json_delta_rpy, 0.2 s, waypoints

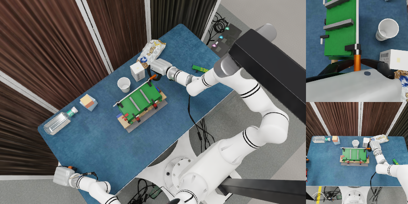R 521 -104 185, 0 49 -87, 100 -1 -1, 13, tips -9 82 127, -8 119 133, -15 88 81, -33 87 76, -52 92 73. L 450 519 25, 24 -25 -94, 71 71 0, 18, tips -7 78 136, -5 120 143, 6 89 89, 23 90 84, 42 97 82. Camera 139 207 1201, 26 -21 -94, -64 -77 0

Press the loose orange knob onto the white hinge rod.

{"right": {"position": {"x": 0.1, "y": -0.1, "z": 0.2}, "rotation": {"roll": -0.1, "pitch": 0.0, "yaw": -0.1}, "grip": 0.00, "thumb": {"thumb_x": 0.1, "thumb_y": -0.7, "thumb_z": 0.3}, "index": {"index_x": 0.0, "index_y": -0.4, "index_z": -0.2}}, "left": {"position": {"x": 3.1, "y": -8.9, "z": 27.7}, "rotation": {"roll": -2.6, "pitch": -0.8, "yaw": -0.6}, "grip": 0.00, "thumb": {"thumb_x": 0.0, "thumb_y": -0.1, "thumb_z": 0.0}, "index": {"index_x": 0.0, "index_y": 0.5, "index_z": 0.2}, "middle": {"middle_x": 0.0, "middle_y": 0.0, "middle_z": 0.1}, "little": {"little_x": 0.0, "little_y": 0.0, "little_z": 0.1}}}
